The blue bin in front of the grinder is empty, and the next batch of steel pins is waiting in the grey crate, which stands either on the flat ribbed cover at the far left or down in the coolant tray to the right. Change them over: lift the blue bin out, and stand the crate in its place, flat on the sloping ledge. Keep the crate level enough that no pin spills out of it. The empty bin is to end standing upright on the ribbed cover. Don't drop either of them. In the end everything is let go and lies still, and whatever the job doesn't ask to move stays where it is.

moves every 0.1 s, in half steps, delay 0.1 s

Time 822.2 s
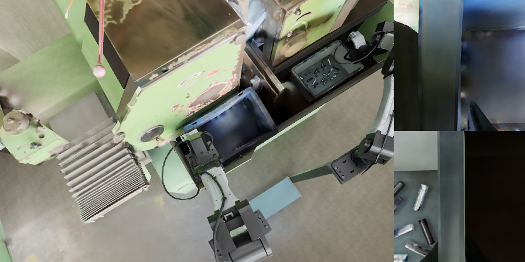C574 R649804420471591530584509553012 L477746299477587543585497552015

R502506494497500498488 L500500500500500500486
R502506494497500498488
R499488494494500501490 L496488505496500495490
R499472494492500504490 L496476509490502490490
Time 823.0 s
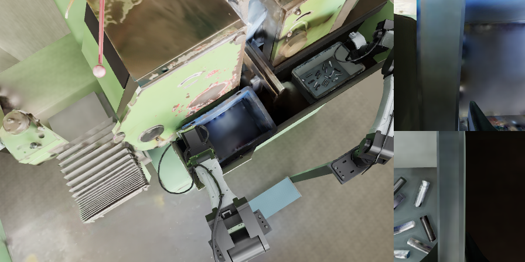C574 R650803416474594521584511553012 L476742297484595528584498554015

R493380517513502519490 L497382528506506492490
R494370518516502519490 L496368539518504496490
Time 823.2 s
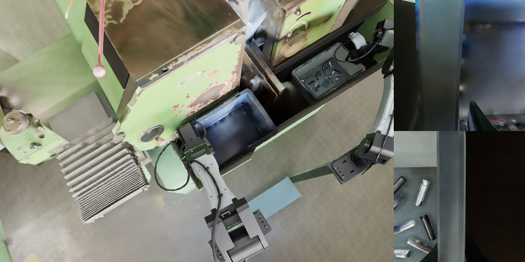C574 R649802415474594520584512553012 L475739295486597522585500553015

R499374522519504518490 L504374540523504495490
R500388527519504518490 L507374535527502497490
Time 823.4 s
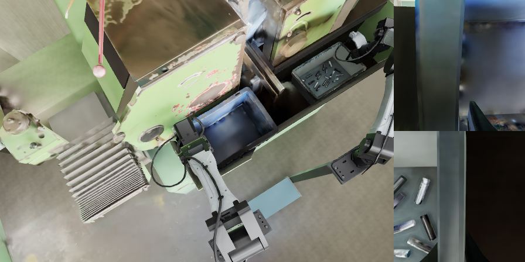C574 R648799414473594519584513553012 L475733295487598518585501553015

R502400531519504518490 L509374531530502497490
R502406531519504518490 L509378531531502498490
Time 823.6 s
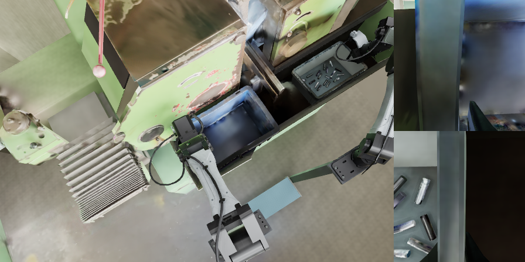C574 R648797413473595519584513553012 L475729295488598517585501553015

R502406531520504520490 L509386531531502498490
R501406533520504520490 L509398531531502498490
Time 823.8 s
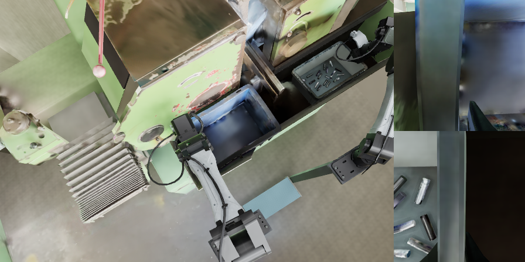C574 R648797413474594519584513553012 L475724294488598518585501553015

R501408533519504518490 L509404531530502497490
R501412533519504518490 L511408530530502497490
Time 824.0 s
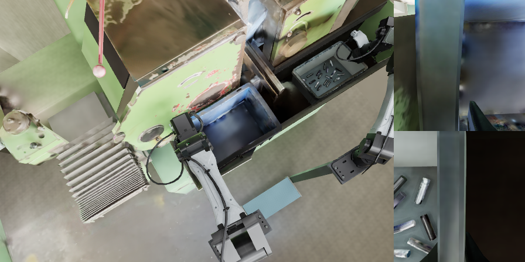C574 R649795413473594520584513553012 L475722294488598518585501552015

R495424534517502517490 L511410530530500497490
R487440532516500516490 L511412530530500497490
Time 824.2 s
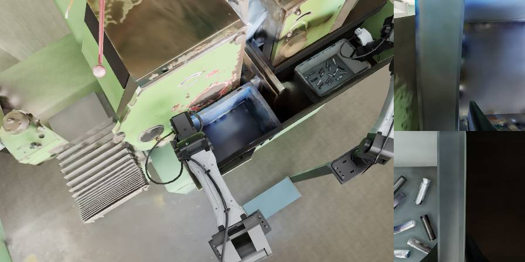C574 R651791414473594522585513552012 L476720294488598517585501552015

R473460527514498515490 L512412528530500497490
R469476522509496514490 L512410528531500498490
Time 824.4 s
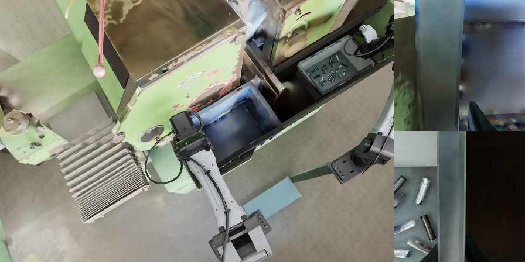C574 R652788415472593524585512551012 L476719294488598517585501552015

R474486516506498512490 L512414528531500498490
R485492511504500508490 L511420530531500498490
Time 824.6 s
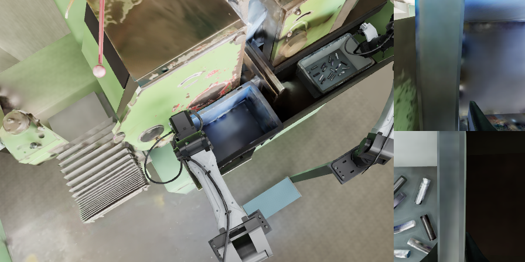C574 R651786416468591526584514552012 L476717294488598518585501552015

R490494510 L511426530530500497490
R494494508 L512430528530500497490
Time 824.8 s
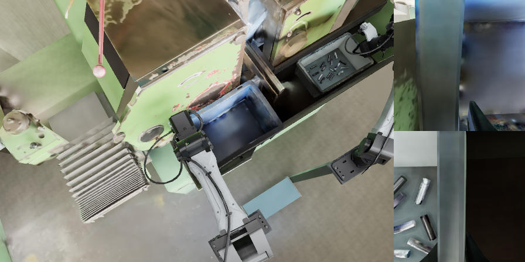C574 R650786416467591527584515552012 L476717294487598518585501552015

R495496506 L512430528530500497490
R497496508 L512430528528500495490
